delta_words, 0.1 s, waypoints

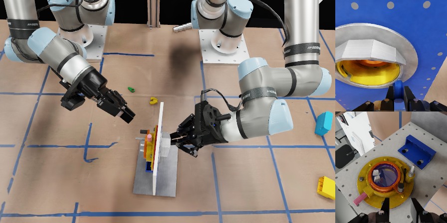R -77 561 294, 76 42 -50, 7 72 70, 31. L 49 619 251, -77 64 5, 7 1 100, 16. Camera 814, 5 87 49, 100 -6 0

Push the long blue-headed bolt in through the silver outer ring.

R left 1 ccw 1 close 1 L left 1 down 2 tipaway 0 close 15
